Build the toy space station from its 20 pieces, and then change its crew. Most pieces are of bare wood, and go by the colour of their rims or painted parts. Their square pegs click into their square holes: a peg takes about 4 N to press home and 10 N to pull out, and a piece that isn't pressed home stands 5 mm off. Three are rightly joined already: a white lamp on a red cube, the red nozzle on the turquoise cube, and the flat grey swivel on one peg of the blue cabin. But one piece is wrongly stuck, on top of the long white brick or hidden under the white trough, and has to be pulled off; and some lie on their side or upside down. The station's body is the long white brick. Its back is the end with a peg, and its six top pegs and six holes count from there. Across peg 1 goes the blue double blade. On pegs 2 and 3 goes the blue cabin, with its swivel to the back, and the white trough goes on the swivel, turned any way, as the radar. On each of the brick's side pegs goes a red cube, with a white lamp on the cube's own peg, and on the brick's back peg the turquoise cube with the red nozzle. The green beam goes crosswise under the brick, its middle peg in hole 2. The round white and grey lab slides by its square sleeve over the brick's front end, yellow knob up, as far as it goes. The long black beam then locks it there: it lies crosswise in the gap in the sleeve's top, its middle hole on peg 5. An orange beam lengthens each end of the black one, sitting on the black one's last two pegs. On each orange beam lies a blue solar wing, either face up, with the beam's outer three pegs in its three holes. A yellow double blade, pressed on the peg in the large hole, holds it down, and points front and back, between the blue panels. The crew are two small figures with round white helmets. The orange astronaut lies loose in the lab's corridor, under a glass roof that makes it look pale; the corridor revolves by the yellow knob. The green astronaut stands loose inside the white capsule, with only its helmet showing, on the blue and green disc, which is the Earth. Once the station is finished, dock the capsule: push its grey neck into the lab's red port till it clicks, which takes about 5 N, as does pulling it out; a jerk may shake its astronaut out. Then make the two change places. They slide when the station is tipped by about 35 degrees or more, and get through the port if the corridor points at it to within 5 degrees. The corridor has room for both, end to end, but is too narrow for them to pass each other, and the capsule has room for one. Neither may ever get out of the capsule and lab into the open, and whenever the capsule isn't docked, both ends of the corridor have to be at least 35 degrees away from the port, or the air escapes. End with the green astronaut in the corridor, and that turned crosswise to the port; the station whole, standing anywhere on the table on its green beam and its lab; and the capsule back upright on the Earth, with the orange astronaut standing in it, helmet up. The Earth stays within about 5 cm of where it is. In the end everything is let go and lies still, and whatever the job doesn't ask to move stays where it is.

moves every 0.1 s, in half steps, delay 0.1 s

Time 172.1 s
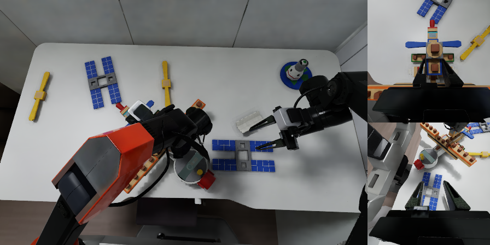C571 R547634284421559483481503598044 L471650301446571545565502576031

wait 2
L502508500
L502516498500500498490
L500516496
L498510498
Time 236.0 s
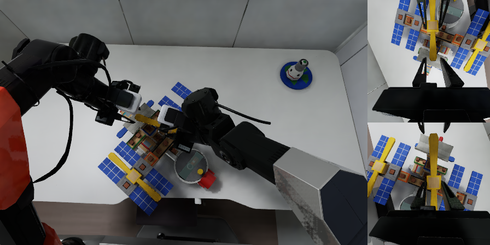C571 R490640295437573528533491594031 L467627301552585492467511406032

L471452494
R519480517504504502490 L483464481
R538460531508508501490 L490472473
R551446540510512503490 L496482478
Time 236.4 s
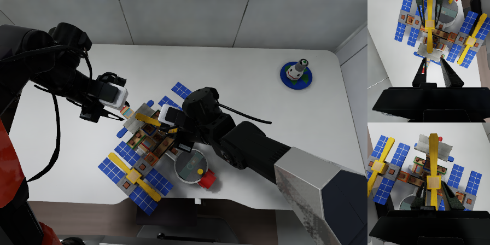C571 R493638297438572531534490593031 L464621299552585491468510406032

R551444538512512503490 L499490490
R569434541514516501490 L500496496
R591426544514520499490
R615418540514526497490
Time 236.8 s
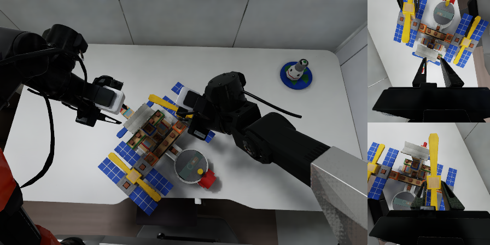C571 R505626305440568543544482588031 L463620297552585491468510406032

R625420533514528495490
R631436515509530491490
R639448502505534490490
R641480476497538486490
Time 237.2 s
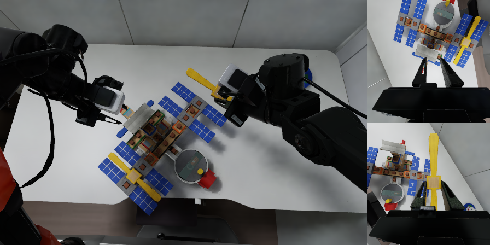C571 R530613309454567558559474576031 L463619297552585492468510406032

R639504458489540485490
R616548435477538482490
R597574425471536482490
R562602417467528482490
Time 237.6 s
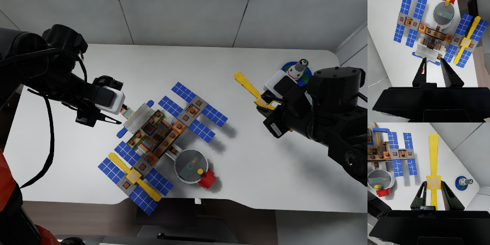C571 R553619299479578558575475562031 L463619297552585492468510406032

R540614415465524485490
R507618425467518488490
R483618437471512490490
R453610459478506498490
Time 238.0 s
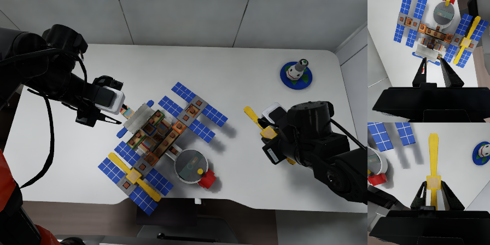C571 R557640285493590543582480554031 L463619297552585492468510406032

R434602477484502503490
R408582505497498512490
R393568520501496520490
R390546530506494524490
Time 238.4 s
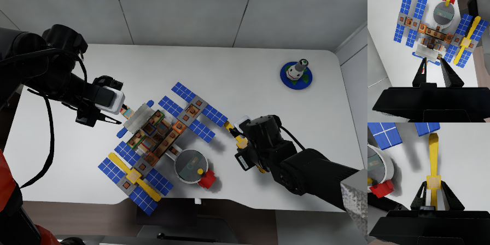C571 R539658286485591539584491553031 L463619297552585492468510406032

R392532534508492524490
R426534525507494518490
R457544513505496510490
R484548501
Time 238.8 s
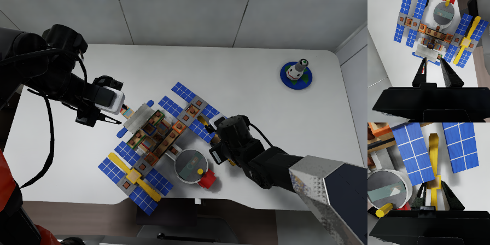C571 R526663291474586543583497555031 L463619297552585492468510406032

R498546496
R500526496
R500510496
hold
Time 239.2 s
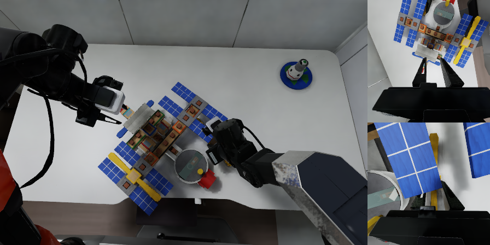C571 R526669291475587542583497555031 L463619297552585492468510406032

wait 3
R498498498500500502515
R498498500500500502515
R500500500500500500513
hold
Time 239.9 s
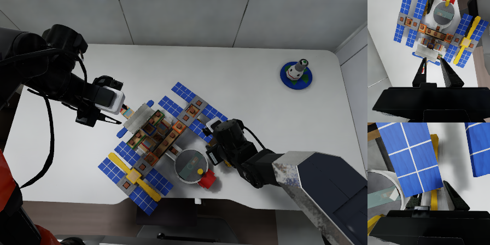C571 R526669291474587542583498556044 L463619297552585492468510406032

hold
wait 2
R504482496500500500509
R507462491500500498509
R509442489502500500505
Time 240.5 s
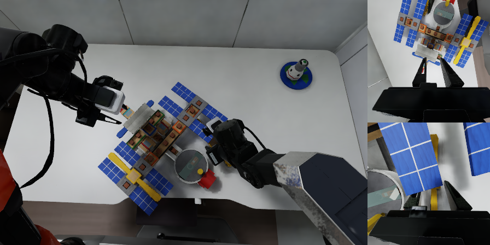C571 R526667290475587542583498556053 L463619297552585492468510406032

R507432487
R506446496500500504500
R504464504500502506500
R502486506
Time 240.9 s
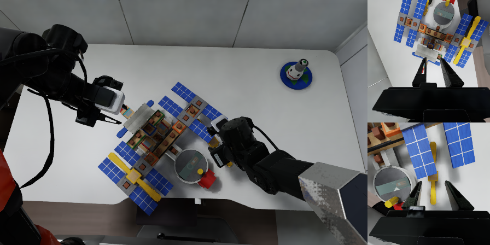C571 R527656288473586542583499556053 L463619297552585492468510406032

R504496504
hold
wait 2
R500516504
R498534506498500498500
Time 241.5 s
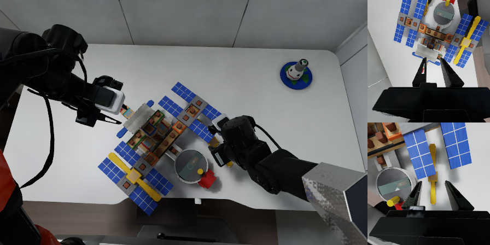C571 R527656289472586543583499555053 L463619297552585492468510406032

R496550506
R498554506494500498500
R497544508
R497538508
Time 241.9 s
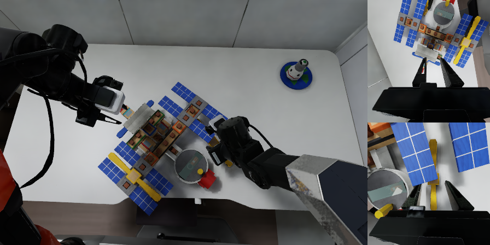C571 R527665290473588540583500555053 L463619297552585492468510406032

R497526508
R496520506
R498512504
R498508504
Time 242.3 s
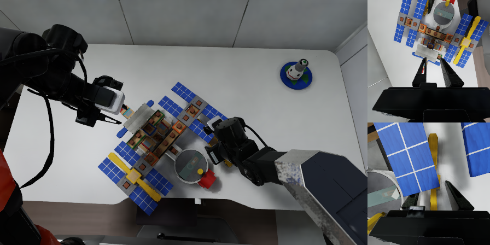C571 R526669291473588540583500555053 L463619297552585492468510406032

R498504502502500500460
R500502502502500502460
R500500500500500500461
R502502498498500500470
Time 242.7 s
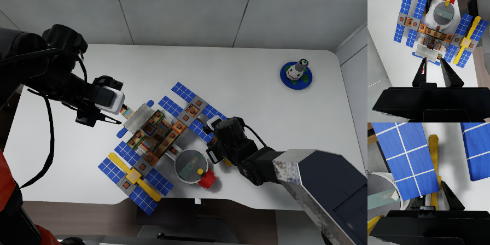C571 R525669292473587541583500555031 L463619297552585492468510406032

R502502500500500500471
R500500500500500500470
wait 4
R500480502
R498460502
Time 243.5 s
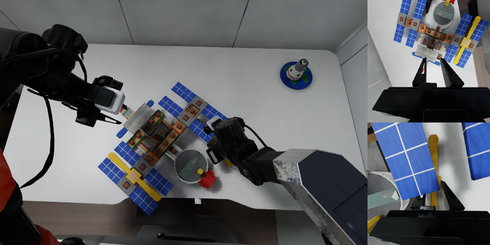C571 R526669291473588540583500555031 L463619297552585492468510406032

R516452505504500494490
R533452508505498490490
R575468507500496474490
R603480513497496462490
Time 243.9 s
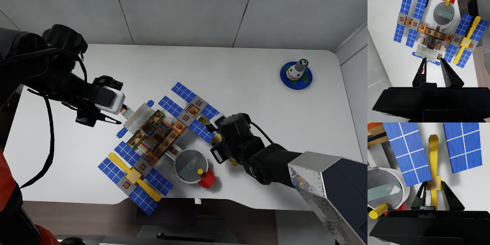C571 R533662291480590539581492558031 L463619297552585492468510406032

R605468535499504464490
R594452551502508470490
R556430578507512483490
R525420592512516495490
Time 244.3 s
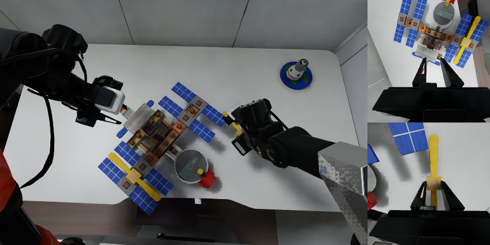C571 R551655299502593538579476556031 L463619297552585492468510406032

R483420597515512507490
R456426591513510515490
R425438574512502523490
R404448559510494527490
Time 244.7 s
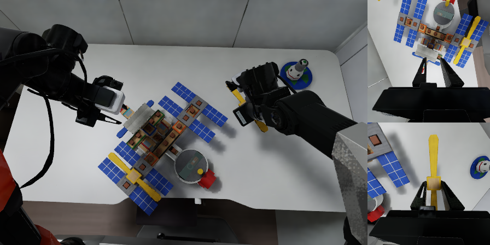C571 R545640316497589546586478547031 L463619297552585492468510406032

R386468528502482526490
R376484509498474524490
R378504483493466519490
R385516468491460515490
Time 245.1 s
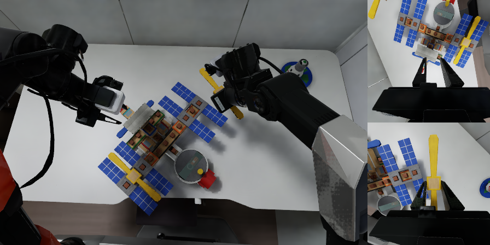C571 R520637318473587541577494563031 L463619297552585492468510406032

R411524462491464511490
R431528465492470507490
R462530479496484504490
R483532491
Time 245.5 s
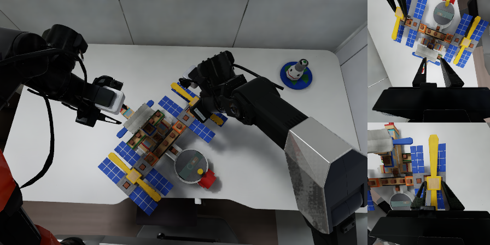C571 R509642313463587533566500575031 L463619297552585492468510406032

R498520496
R500508496
hold
hold
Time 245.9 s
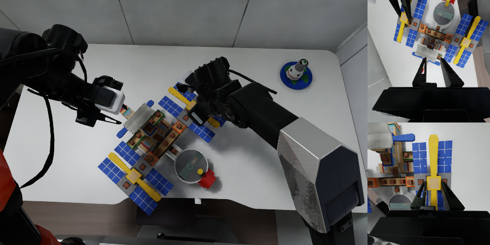C571 R509644312463587532566500575031 L463619297552585492468510406032

hold
R498508496
R500514496502500498490
R500512496
R500506496
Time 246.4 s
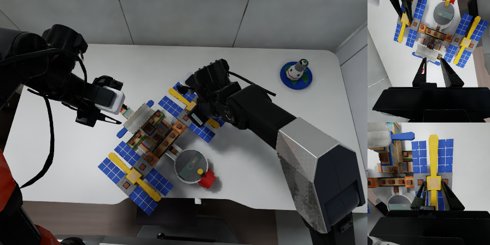C571 R509647312463587532566500575031 L463619297552585492468510406032

R498504498
R500506498
R500504496
R504504498
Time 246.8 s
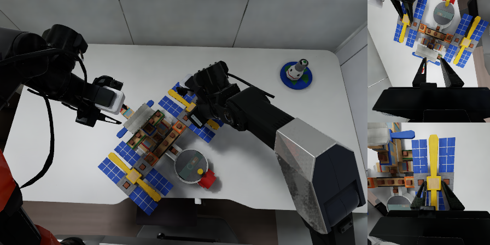C571 R508647312463587532566500576031 L463619297552585492468510406032

R508504501
R502506502
R496506500
R496504500
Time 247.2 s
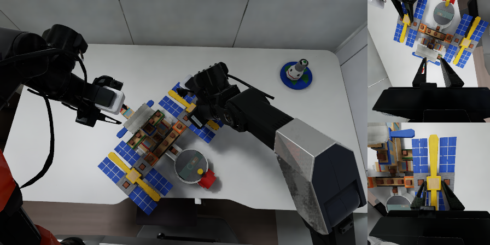C571 R508648312463587533565500576031 L463619297552585492468510406032

R498504500
R500504500
R500504500
R500504500
R500504500
R500504500
R500504500
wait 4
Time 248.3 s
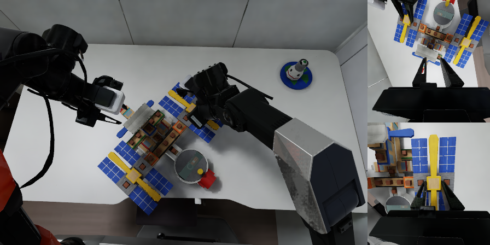C571 R508648312463587533566500576031 L463619297552585492468510406032

R500500500500500500514
R500500500500500500512
R500500500500500500510
hold
hold
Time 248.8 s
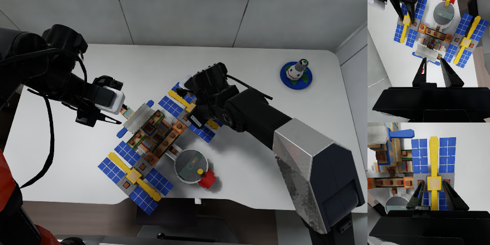C571 R508648312463587533565499576041 L463619297552585492468510406032

hold
L503508480501498508487
L505518460501496518487
L512524415502496532492
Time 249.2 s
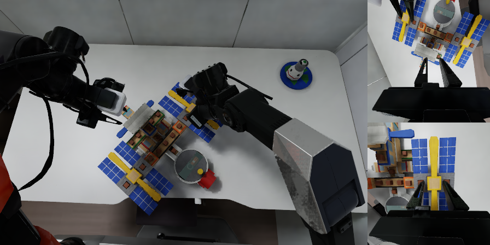C571 R508648312463587533565499576041 L463622294546588492470508405021

L516526387505494542500
R502478502500500500478 L518534366505496546500
R504456504502498502478 L519542368507496548500
R500454504507480510488 L516554395505498542500
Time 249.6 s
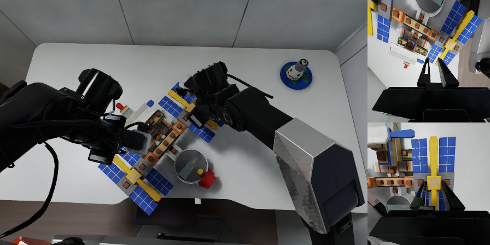C571 R508646312464587532565500576030 L465630273515599498479502402020

R498460504511462517490 L514560423502502532500
R506476506509470515490 L507554459501500518500
R508492505507480510490 L503546480499502510500
R504496502504490506490 L498526496
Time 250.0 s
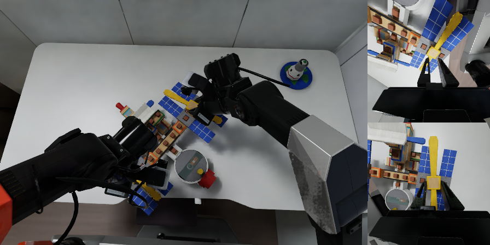C571 R508642312449582527547500588030 L466640263501600501479501402020

R500496502 L498512498
R502494500 L500504500
R500492502
R500492502
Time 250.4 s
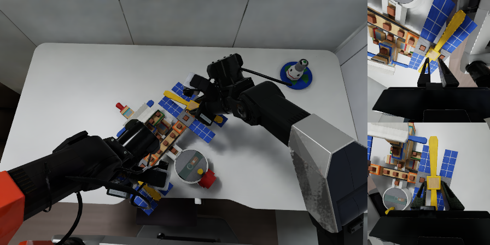C571 R508642312448581527546500589030 L466641263500600500479500402020

R500492502
R500492502
R500494502
hold
hold
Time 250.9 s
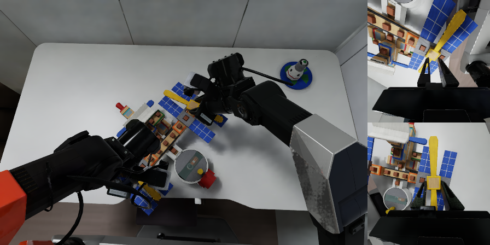C571 R508641312448581527546500589030 L466641263500600500479500402020

hold
R498514496 L498512500
R498524494 L498524500
R497522492 L496518498
R500518494500498496490 L498514498494502500500
R500518498506498494490 L498512500492500501500
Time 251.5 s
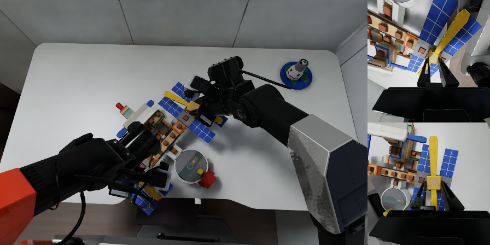C571 R508644312448581528546500589030 L466644263500600500478500402020

R500522496506500496490 L496516500492500503500
R499522492504500496490 L496516500492500503500
R499520492504500496490 L496516500494500502500
R500520494 L498514500
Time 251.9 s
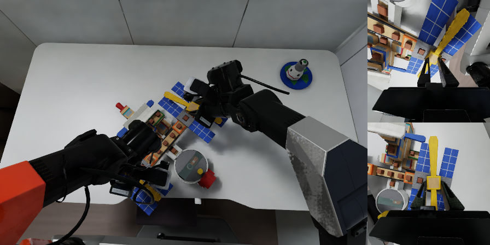C571 R508645313448579533546494589030 L466646263499600496478496402019

R505524492492500499490 L498514498504500500500
R509528491482500501490 L496516496510500497500
R509530491478500502490 L498514496516500497500
R510534493476502502490 L500512498516500497500
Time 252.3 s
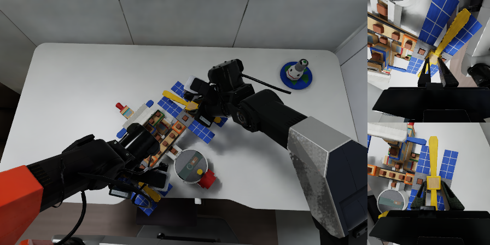C571 R508644313445578529545499589030 L466647263501600502479502402019

R505530492490500497490 L498508498502502502500
R501530490503500490490 L496506498488500503500
R503528490503500490490 L496508498488500503500
R501524486497500492490 L494510500494500504500
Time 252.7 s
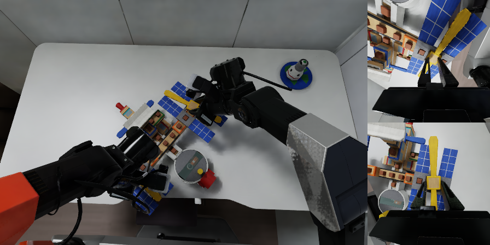C571 R508645313446578530546498589030 L466647263502600502478502402019

R503526488494500494490 L494510498
R503526488494500494490 L494510498
R503526488494500494490 L494510498
R503526488494500494490 L494510498
R503524488494500494490 L494510498
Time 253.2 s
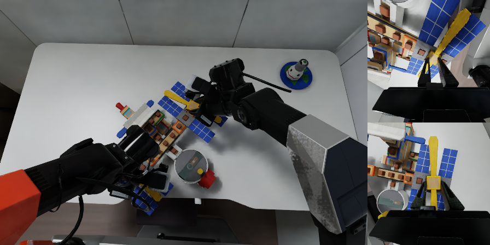C571 R508645313446579530546498589030 L466647263502600502478502402019

R501522488494498496490 L494510496
R501522488494498496490 L494510496
R501522488494500496490 L494510498
R501520488494500496490 L494510498
R501520488494498496490 L494510496
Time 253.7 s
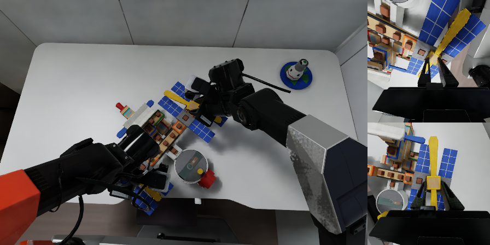C571 R508645313446579530546497589030 L466647263502600502478502402019

R501520488494498496490 L494510496
R501520488492500497490 L494510498
R501520488492500497490 L494510496
R501520490494498496490 L494510496
R501520492494498498490 L494510496
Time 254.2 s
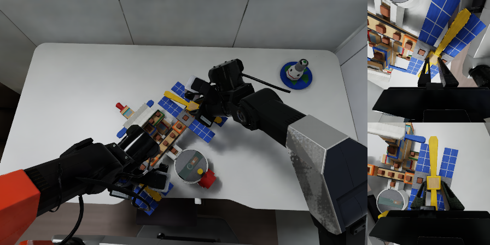C571 R508645313447579530546498589030 L466647263502600502478502402019

R501518492494500498490 L494510496
R501518492494500498490 L494512496
R503518492 L494512496
R503518492 L494512496
R503518492 L494512496
R503518492 L494512496
R503518492 L494512496
R503518492 L494512496
R503518492 L494510496
R500506496 L498500500
R498494498 L500490504
R496468500 L500470502
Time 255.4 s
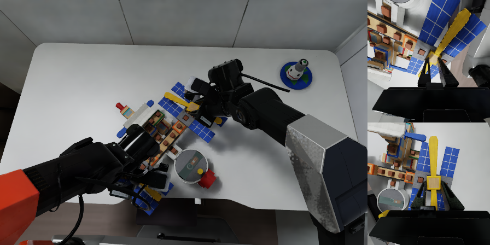C571 R509646312448581527546500589030 L466646263501600501478501402019

R494442504 L502452500
R493442511508500503490 L502464502
R491454515511500507490 L502482502
R493466513511500507490 L500494500
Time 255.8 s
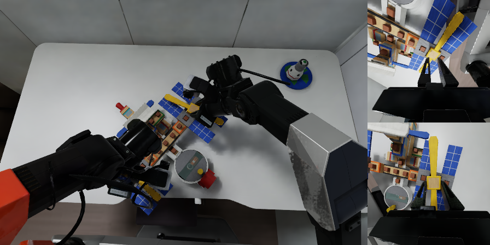C571 R509644310450583524545502589030 L467641263500600500478500402019

R497468514510500505490
R497468514508500505490
R495466514508502505490
R497472512508502503490
